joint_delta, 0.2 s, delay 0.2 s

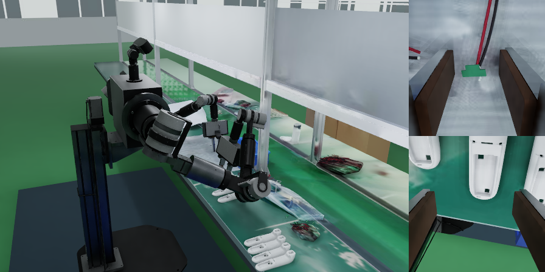R joints 153 -78 -124 -98 81 139 66, 321 -255 91, -24 8 -97, 14 -98 -12, 45. L joints -128 -85 140 -102 -43 109 26, 497 212 14, -1 -21 -98, -100 1 0, 25. Camera -337 -1654 842, 35 87 -34, 93 -38 0

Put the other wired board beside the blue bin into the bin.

R500500500500500500500499 L500500500500500500500480
